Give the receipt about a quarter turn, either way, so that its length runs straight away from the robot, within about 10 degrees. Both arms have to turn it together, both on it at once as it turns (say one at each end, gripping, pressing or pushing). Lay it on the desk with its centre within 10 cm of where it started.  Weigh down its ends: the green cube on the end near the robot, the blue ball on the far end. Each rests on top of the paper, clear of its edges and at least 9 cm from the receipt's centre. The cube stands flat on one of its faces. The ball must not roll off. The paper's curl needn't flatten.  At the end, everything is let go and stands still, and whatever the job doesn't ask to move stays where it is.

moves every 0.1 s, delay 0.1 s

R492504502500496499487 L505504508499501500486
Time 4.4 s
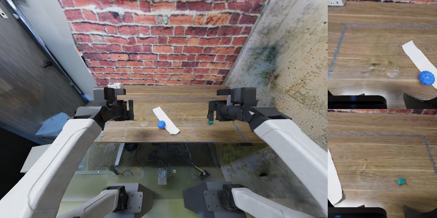C546 R572605336500566575600499502072 L447604337499566575600498503073

R485509504499493498487 L511509516498502500486
R471519508498486496479 L521518532497505501480
R460530509495481495491 L529530543494506501489
R448545511492476493477 L536540553491507501478
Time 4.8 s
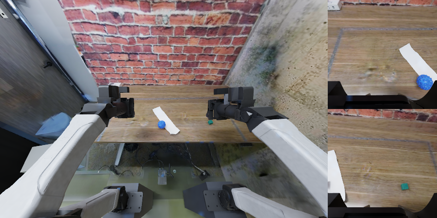C546 R567603339495563578599496510045 L451605344502565576600498499044

R442557510489472491492 L540543558490508502492
R437563509488470490478 L542543562491508502478
R438565508489469489492 L542543563492508502491
R441565507490470490477 L541546561493508502478
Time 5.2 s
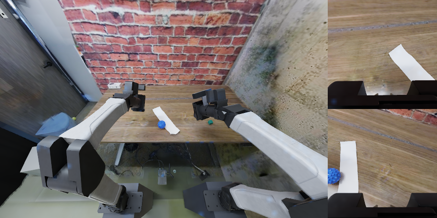C546 R547614346479567572592490537015 L464617364508572569599499489015

R444564507491471490492 L539550558493508502492
R451561505493476492500 L535554549493507502500
R456555505495480494500 L531556540493506502500
R466546504496485496500 L524553528493505502500
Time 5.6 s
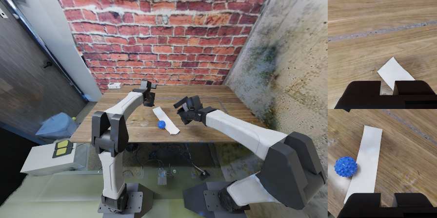C546 R530632350467573559578485561000 L476630385513574566598499482000

R473543502496488496500 L520549521494504502500
R480535501496491497500 L515540513494504502500
R484528499497493498500 L512534508495503502500
R489519498497495499500 L508526503495503502500
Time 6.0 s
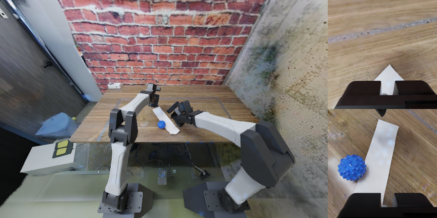C546 R522643351463575555570484569000 L482641393514576563598500479000

R493514498497497499500 L506522499496502502500
R495513497497497499500 L504520496496502502500
R495512496497498499500 L504520495495502501500
R495513496497498499500 L505520495495502501500
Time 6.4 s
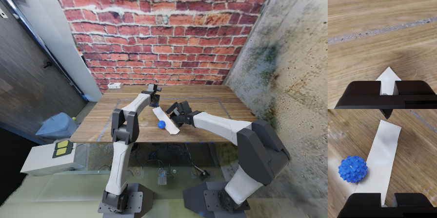C546 R521644352462575554569484570000 L482642394514576563598500479000

R495513496497498499500 L504520496496502501500
R496511496497498499500 L504518495496502501500
R498507498 L503514496496501501500
R499502499 L502509497
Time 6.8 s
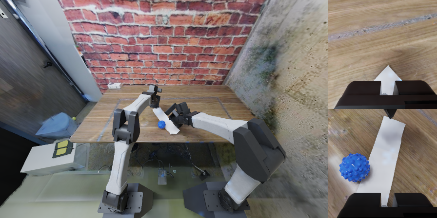C546 R520646351462577552568485572000 L483645394514578562598500478000

L500505498
L500498501
L500495502
L500495502
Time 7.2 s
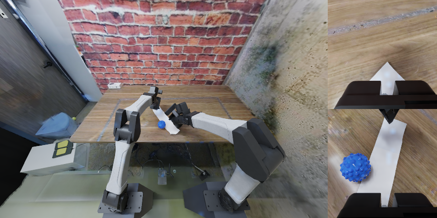C546 R520647351462577552568485572000 L483648393513580559597500477000

L500495501
L500497500
L500498500
hold
L500498500
L500498500
L499498500
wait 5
R500508499498500499500 L499506500499500500500
R500516498496500498500 L498515499498500501500
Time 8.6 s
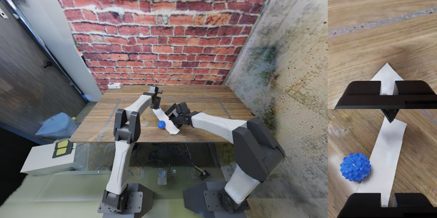C546 R520647351462577551567485572000 L483647393514579560597500477000

R501523497495500497500 L497522498496500501500
R502525496495500497500 L497530497495500501500
R502521496496500498500 L497534496494500502500
R502517497496500498500 L497537495494500502500
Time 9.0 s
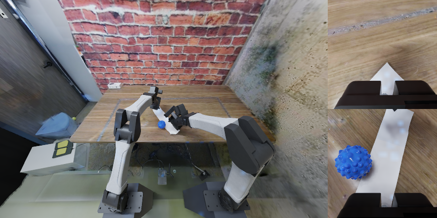C546 R520654350464581547567487573000 L484649393514580559597500477000

R501513497497500499500 L496534496494500502500
R501513497497500499500 L496531496495500502500
R502513496 L496527496495500501500
R502512496 L496523496496500501500
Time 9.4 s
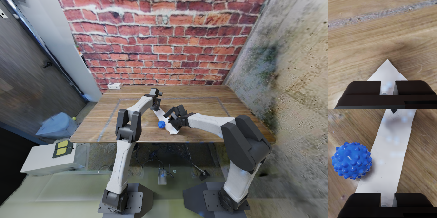C546 R520655350465582546567488573000 L483653392513581556597500477000

R502512495 L497520497497500501500
R502512495 L497519496497500501500
R502512495 L497519496496500501500
R503512495 L496520496496500501500
